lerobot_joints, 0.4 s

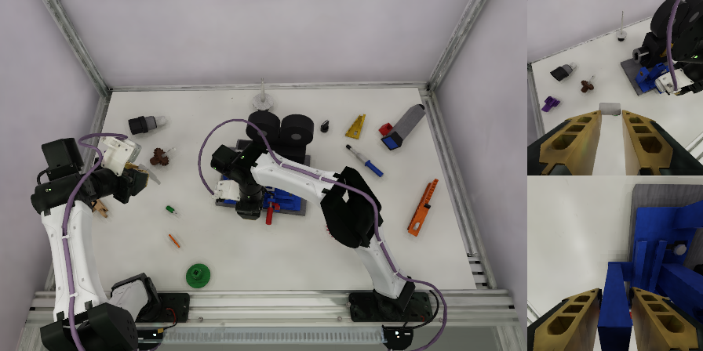R joints 54 125 105 -68 0 -28, 254 46 65, 2 3 -100, 99 -14 1, 33. L joints 21 59 62 -59 37 42, 264 303 245, 63 -38 -67, -52 -85 0, 25. Camera -159 -4 966, 49 2 -87, 0 -100 -2
{"right_j1.pos": 53.7, "right_j2.pos": 125.4, "right_j3.pos": 105.2, "right_j4.pos": -67.6, "right_j5.pos": 0.2, "right_j6.pos": -28.1, "right_grip.pos": 36, "left_j1.pos": 21.3, "left_j2.pos": 58.9, "left_j3.pos": 62.1, "left_j4.pos": -58.7, "left_j5.pos": 36.7, "left_j6.pos": 41.8, "left_grip.pos": 27}

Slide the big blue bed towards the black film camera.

{"right_j1.pos": 53.8, "right_j2.pos": 128.5, "right_j3.pos": 110.8, "right_j4.pos": -72.2, "right_j5.pos": -0.2, "right_j6.pos": -29.0, "right_grip.pos": 37, "left_j1.pos": 21.3, "left_j2.pos": 58.9, "left_j3.pos": 62.1, "left_j4.pos": -58.7, "left_j5.pos": 36.7, "left_j6.pos": 41.8, "left_grip.pos": 0}
